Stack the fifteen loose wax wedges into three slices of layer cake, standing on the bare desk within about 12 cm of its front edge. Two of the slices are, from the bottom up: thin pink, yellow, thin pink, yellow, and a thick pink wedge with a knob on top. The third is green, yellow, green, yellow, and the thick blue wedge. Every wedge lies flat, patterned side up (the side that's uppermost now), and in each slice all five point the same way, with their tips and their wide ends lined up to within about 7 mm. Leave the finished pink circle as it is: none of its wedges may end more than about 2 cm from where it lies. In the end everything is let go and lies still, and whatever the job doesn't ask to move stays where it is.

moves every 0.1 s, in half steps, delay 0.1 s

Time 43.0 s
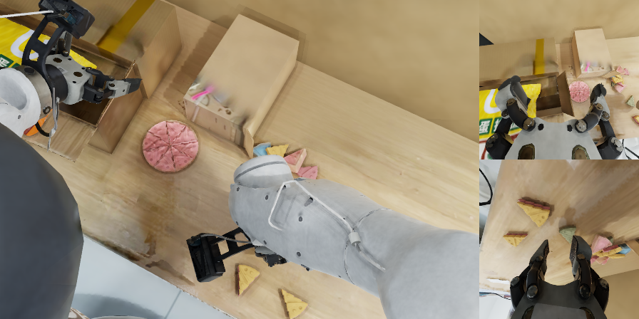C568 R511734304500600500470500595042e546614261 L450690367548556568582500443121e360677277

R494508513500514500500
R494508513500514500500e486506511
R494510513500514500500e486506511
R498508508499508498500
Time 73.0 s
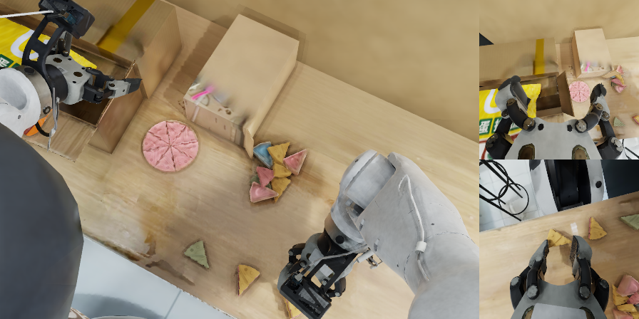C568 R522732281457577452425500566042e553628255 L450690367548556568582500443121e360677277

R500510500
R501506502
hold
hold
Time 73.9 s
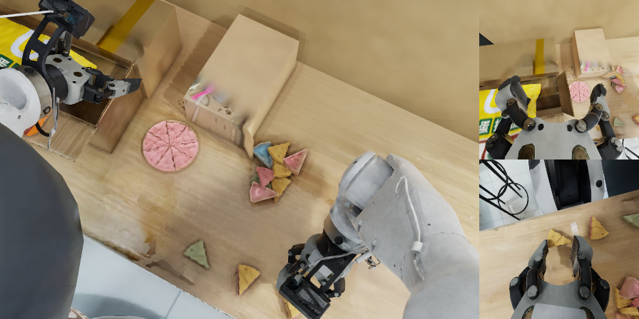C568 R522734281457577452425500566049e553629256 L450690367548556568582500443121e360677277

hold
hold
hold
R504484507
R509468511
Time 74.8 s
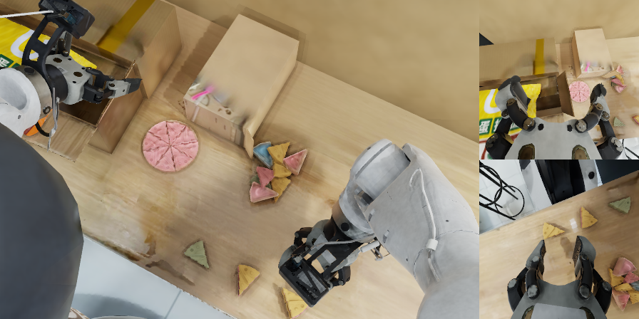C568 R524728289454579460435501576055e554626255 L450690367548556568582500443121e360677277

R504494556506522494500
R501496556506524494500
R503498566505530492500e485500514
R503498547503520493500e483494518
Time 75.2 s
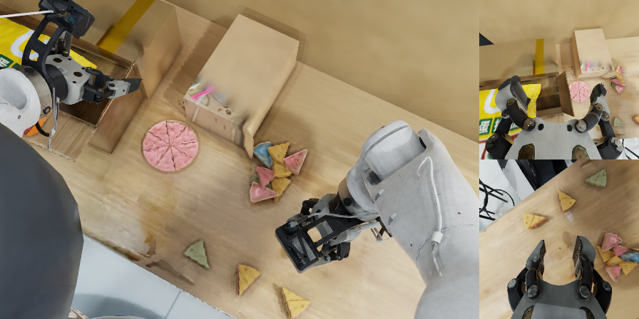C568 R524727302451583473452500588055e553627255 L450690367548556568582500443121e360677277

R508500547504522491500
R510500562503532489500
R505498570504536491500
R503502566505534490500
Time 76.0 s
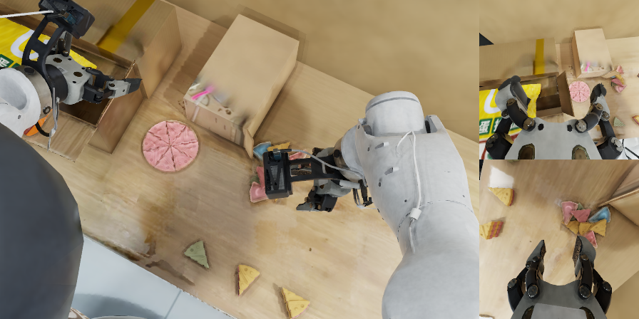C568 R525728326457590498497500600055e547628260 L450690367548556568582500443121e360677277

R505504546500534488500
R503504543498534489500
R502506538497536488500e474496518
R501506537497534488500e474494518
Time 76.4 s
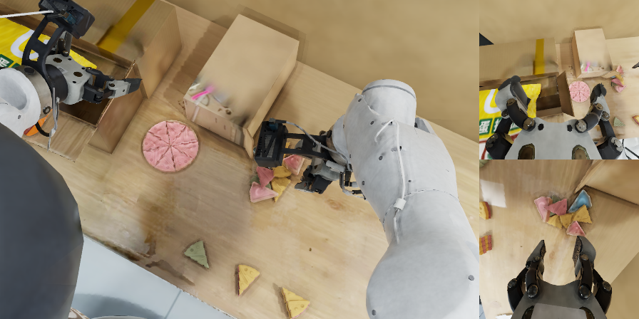C568 R526728335465593508523501597055e544628263 L450690367548556568582500443121e360677277

R505502520499518491500
R505502520499520494500
R504504518495526491500
R500504516498520492500
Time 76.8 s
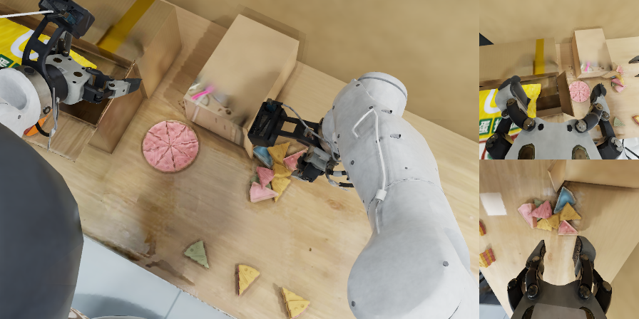C568 R527729340473596511541501591055e541628265 L450690367548556568582500443121e360677277

R499504514499520494500
R501504513497522495500
R498504513497522495500
R501506513496524493500
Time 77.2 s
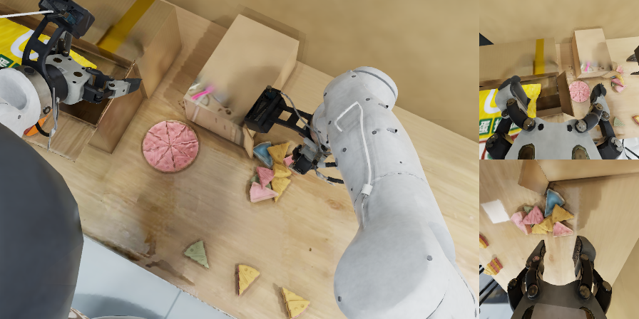C568 R528730343480597513555500584055e538629267 L450690367548556568582500443121e360677277

R500508512493528493500
R499508510497522495500
R498506504499510498500
hold
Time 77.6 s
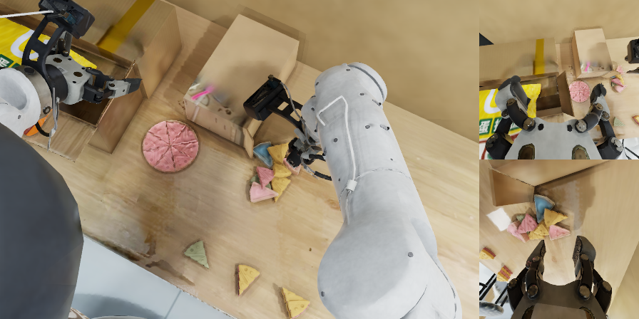C568 R528731345486598513568500574055e535631268 L450690367548556568582500443121e360677277

hold
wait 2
R499504503
R498510504
R498514504
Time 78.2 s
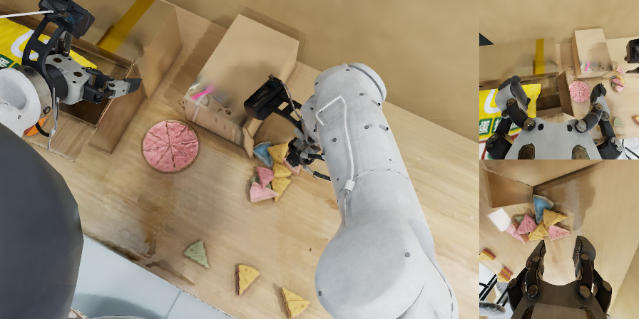C568 R528732345486598513568500573055e534632268 L450690367548556568582500443121e360677277

R498514501
R499514503
R500516500
R500514500
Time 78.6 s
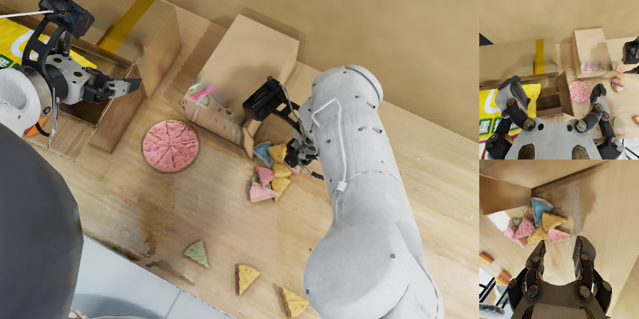C568 R527735346486598513568500573055e532635269 L450690367548556568582500443121e360677277

R500514500
R499514503
R500512500
R500510500
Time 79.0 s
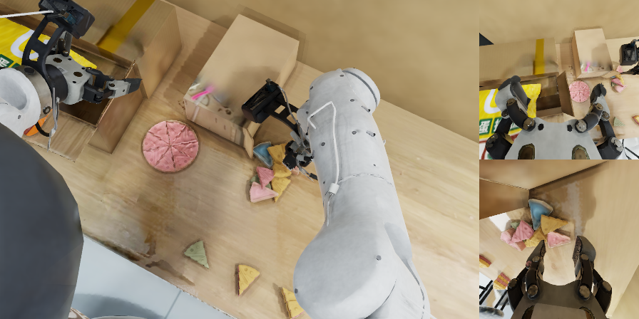C568 R527737346486598513568500573055e530637269 L450690367548556568582500443121e360677277

R500508500
R499506498500500500480
R501502497500500500480
R502502499500500500487
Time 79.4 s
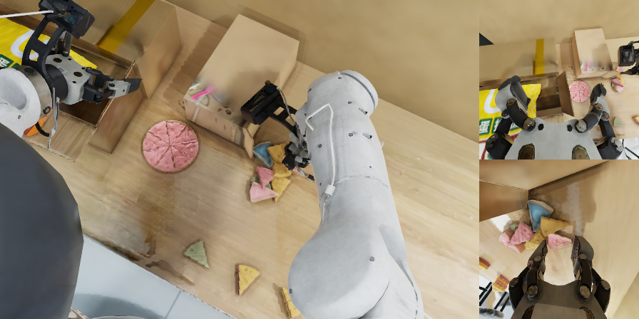C568 R526738346486598513568500573047e529639269 L450690367548556568582500443121e360677277

R502502499500498500490
R502502499500498500490
R501502497499500498490
R501502497
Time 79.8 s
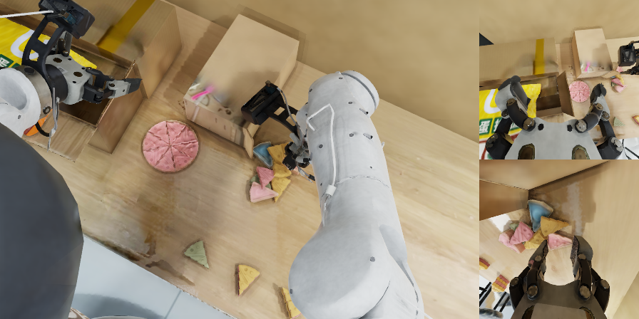C568 R527738346486598513568500573045e530638269 L450690367548556568582500443121e360677277

R499464498
R499428498
R501428478503484501490
R499452449503470501490
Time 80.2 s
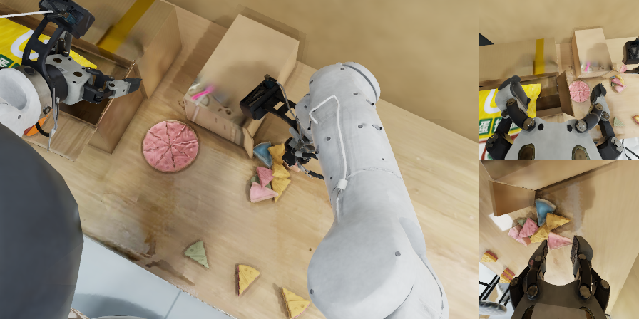C568 R526731345486598512567500574045e534631268 L450690367548556568582500443121e360677277

R499478449498476501490
R499486449500478500490e544470473
R496488437500474500490e551470464
R492488432499474503490
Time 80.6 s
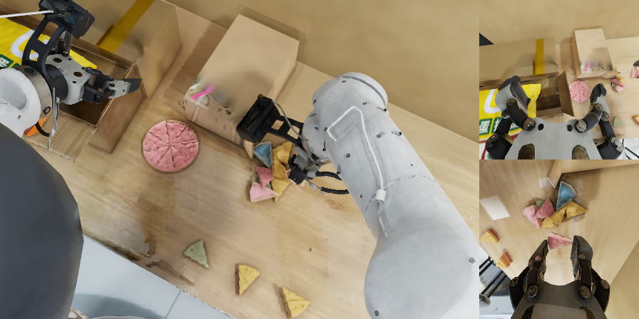C568 R526726334484598510552500585045e544621263 L450690367548556568582500443121e360677277

R491488435501472502490
R494490429500470500490
R497492441500476500490
R497494441500474500490
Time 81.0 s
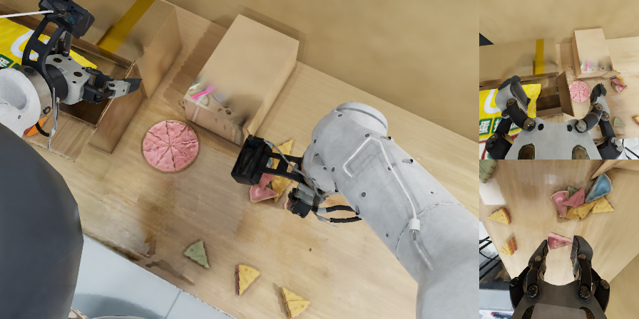C568 R524725321482598507535500594045e553615256 L450690367548556568582500443121e360677277

R496496432500466500490
R497498448498476501490e526494473
R496498451498476501490e523498472
R494498440500466500490
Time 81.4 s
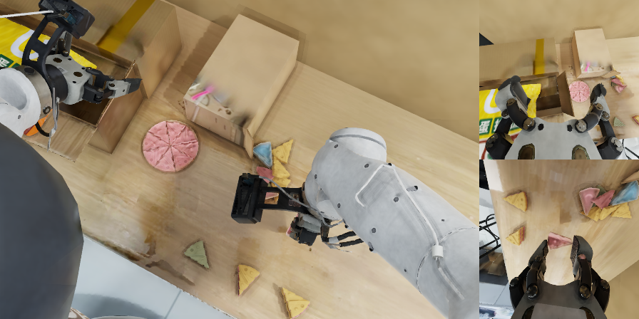C568 R524724310481598503516500599045e557612250 L450690367548556568582500443121e360677277

R492500432498462501490
R494500436498462501490
R496500444500462500490
R497502448500464500490
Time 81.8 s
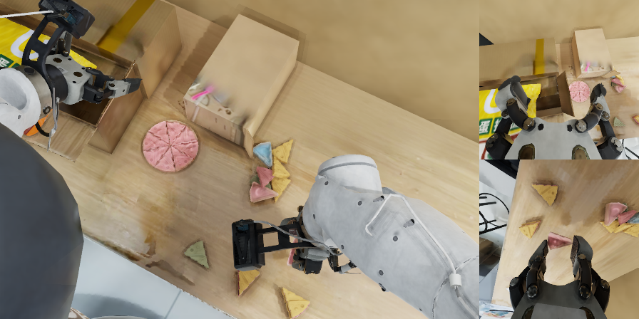C568 R523724298481598498488500599045e561611245 L450690367548556568582500443121e360677277

R497500469498478501490e496478500
R498500473498478501490e491474508
R503500475502472499490
R499502472500478500490
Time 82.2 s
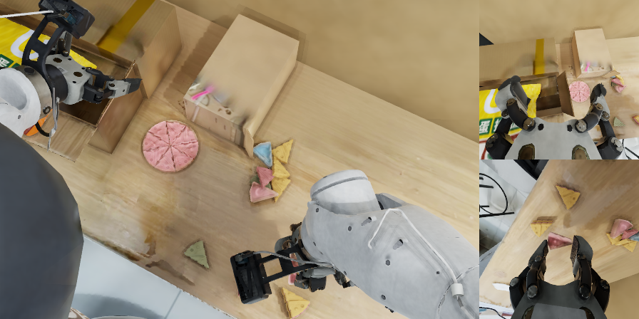C568 R522725291481598494469500595045e561608245 L450690367548556568582500443121e360677277

R498502478498478501490e487480510
R498502482500478500490e481474519
R504502484501478497490
R502502485499482498490
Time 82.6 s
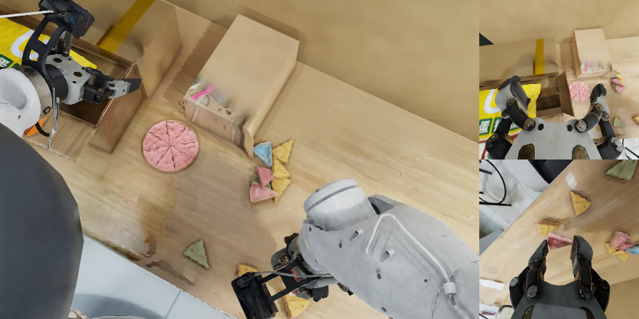C568 R522725287482598491454499589045e559605246 L450690367548556568582500443121e360677277

R499504487497480499490
R499504487500472500490e479482520
R502504487500476500490e479480520
R505502490499488498490
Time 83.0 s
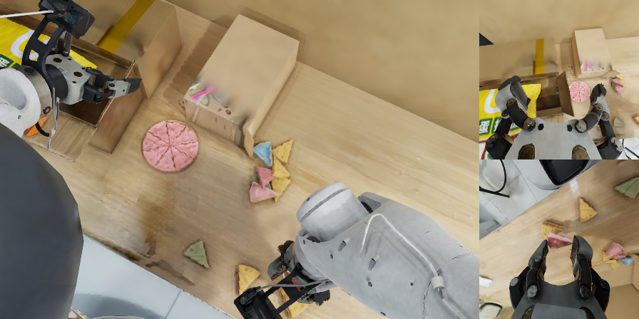C568 R521726285484598489440499580045e557603248 L450690367548556568582500443121e360677277

R502500496
hold
hold
R500502493
R499504487499498498490
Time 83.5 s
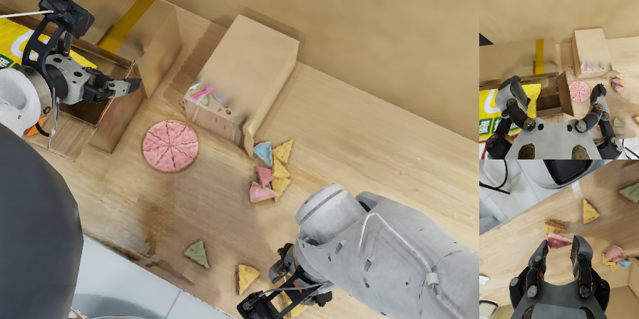C568 R521726284484598488438500578045e556602249 L450690367548556568582500443121e360677277

R500506484
R500506484
R500506484500498500490e495492503
R499504487e491490505
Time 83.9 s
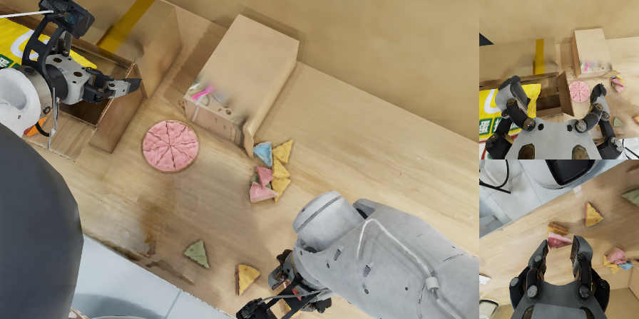C568 R521727282485598488437500578045e556602249 L450690367548556568582500443121e360677277

R502506492
R502510499
R502512499
R502512499
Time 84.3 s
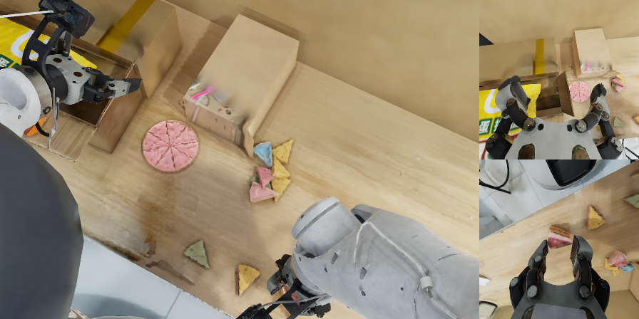C568 R521729281485598487436500577045e555602250 L450690367548556568582500443121e360677277

R502508499
hold
hold
hold
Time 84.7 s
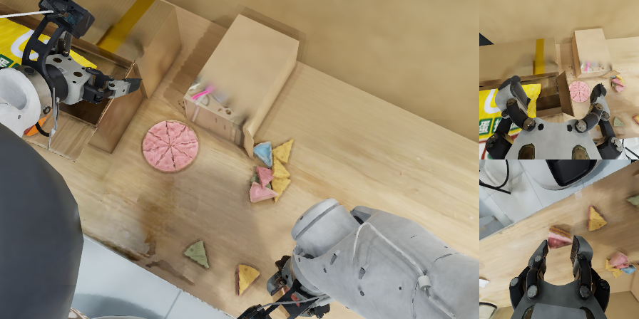C568 R521730281485598487436500577045e555603250 L450690367548556568582500443121e360677277

R502500499500500500514
R502500499500500500511
R500500500500500500507
hold
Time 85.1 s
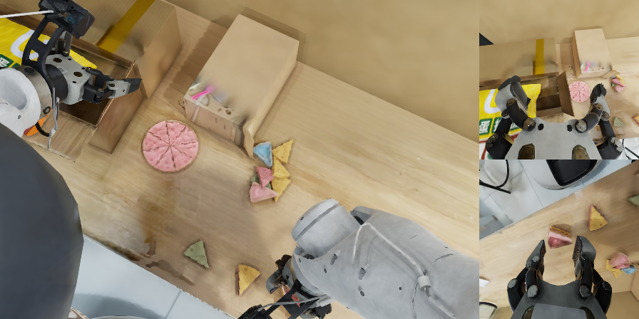C568 R521730280485598487436500577055e555602250 L450690367548556568582500443121e360677277

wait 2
R501484502
R502470503
R502468515498516497484
R500474523497532495484
